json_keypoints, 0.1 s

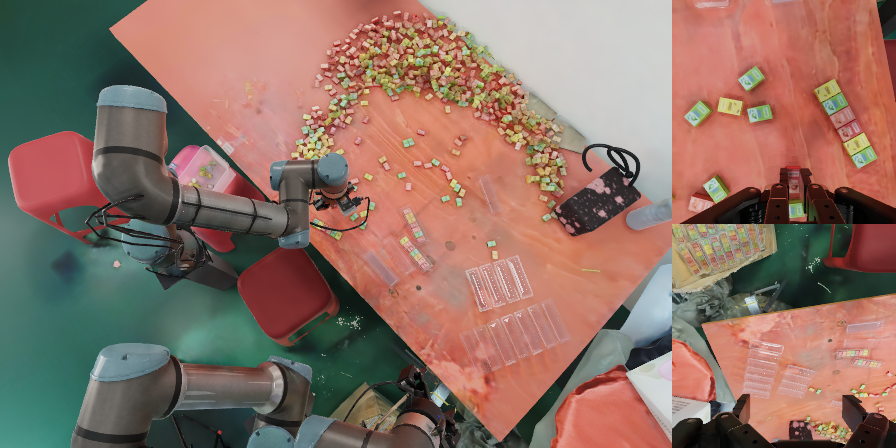R 377 -368 421, 47 0 -88, 1 100 1, 88. L 489 155 34, -1 1 -100, -100 5 1, 14. Camera 284 -157 1329, 13 19 -97, 83 -56 0
{"right": {"points": [320.2, -368.1, 527.0, 376.1, -421.8, 420.7, 377.0, -314.2, 421.3]}, "left": {"points": [489.3, 154.5, 154.4, 471.8, 156.1, 34.5, 505.4, 154.5, 34.3]}}

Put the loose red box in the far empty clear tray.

{"left": {"points": [503.2, 101.8, 167.9, 493.3, 105.7, 48.0, 512.3, 99.5, 47.9]}}
